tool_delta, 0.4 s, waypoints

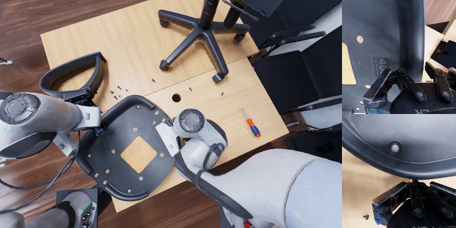R 70 702 48, 1 100 0, -52 1 86, 0. L -304 626 70, 0 100 2, -74 -1 67, 54. Camera 742, 3 98 18, 100 -3 0

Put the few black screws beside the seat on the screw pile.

R438486480499500479553 L500500475501502501516
